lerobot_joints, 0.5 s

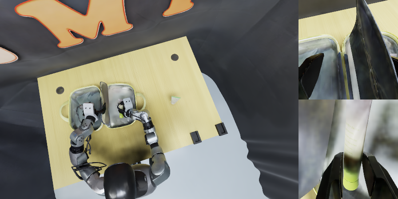R joints -68 -6 -12 29 69 75 -32, 381 6 96, 45 54 -72, 8 -82 -57, 22. L joints -81 51 -25 9 -90 66 32, 424 110 233, 79 -27 -55, -32 -95 1, 82. Camera 193 -139 1057, 21 -5 -98, -26 -97 0
{"right_j1.pos": -67.7, "right_j2.pos": -6.0, "right_j3.pos": -11.8, "right_j4.pos": 29.2, "right_j5.pos": 69.2, "right_j6.pos": 74.8, "right_j7.pos": -32.1, "right_grip.pos": 27, "left_j1.pos": -81.3, "left_j2.pos": 50.5, "left_j3.pos": -25.1, "left_j4.pos": 9.5, "left_j5.pos": -90.2, "left_j6.pos": 65.7, "left_j7.pos": 32.4, "left_grip.pos": 100}

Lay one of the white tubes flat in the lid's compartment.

{"right_j1.pos": -75.4, "right_j2.pos": -2.1, "right_j3.pos": -1.3, "right_j4.pos": 55.8, "right_j5.pos": 56.6, "right_j6.pos": 59.6, "right_j7.pos": -15.8, "right_grip.pos": 22, "left_j1.pos": -81.3, "left_j2.pos": 50.5, "left_j3.pos": -25.1, "left_j4.pos": 9.5, "left_j5.pos": -90.2, "left_j6.pos": 65.7, "left_j7.pos": 32.4, "left_grip.pos": 100}
